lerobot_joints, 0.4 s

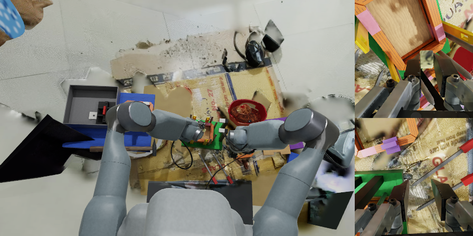R joints 33 64 -128 95 -113 22 8, 374 -237 149, 0 -1 -100, -100 5 -1, 29. L joints -20 -91 113 -74 129 -19 -3, 489 -98 143, 29 -30 -91, 83 -39 39, 15. Camera 71 31 1518, 33 1 -95, 6 -100 1
{"right_j1.pos": 33.0, "right_j2.pos": 64.4, "right_j3.pos": -128.5, "right_j4.pos": 95.1, "right_j5.pos": -112.8, "right_j6.pos": 22.2, "right_j7.pos": 7.8, "right_grip.pos": 29, "left_j1.pos": -20.3, "left_j2.pos": -91.0, "left_j3.pos": 113.1, "left_j4.pos": -73.5, "left_j5.pos": 128.7, "left_j6.pos": -19.0, "left_j7.pos": -3.1, "left_grip.pos": 15}

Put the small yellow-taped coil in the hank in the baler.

{"right_j1.pos": 33.0, "right_j2.pos": 64.4, "right_j3.pos": -128.5, "right_j4.pos": 95.1, "right_j5.pos": -112.8, "right_j6.pos": 22.2, "right_j7.pos": 7.8, "right_grip.pos": 30, "left_j1.pos": -6.6, "left_j2.pos": -91.6, "left_j3.pos": 99.9, "left_j4.pos": -56.1, "left_j5.pos": 151.5, "left_j6.pos": -17.7, "left_j7.pos": -16.8, "left_grip.pos": 0}
